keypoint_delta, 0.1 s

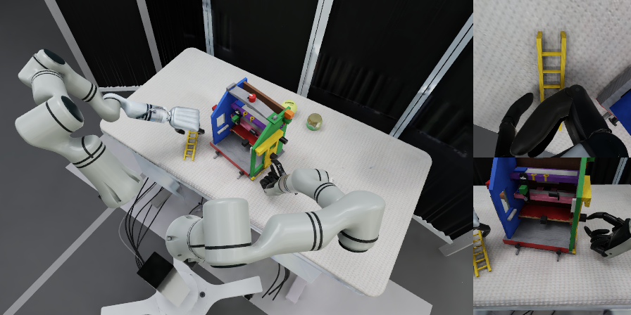R 125 902 572, -1 0 100, 0 100 0, 30, tips -17 96 111, -32 122 134, -29 87 77, -41 86 60, -60 81 54. L -173 924 725, 0 100 -4, 100 0 -9, 51, tips 20 88 120, 43 129 141, 36 84 80, 48 85 63, 64 81 53. Camera 976, 0 83 55, 100 0 0

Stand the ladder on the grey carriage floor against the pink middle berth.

R500500500500494500500506500t500500500i500500500m500500500 L500502500506500498492500500t500500499l500500500
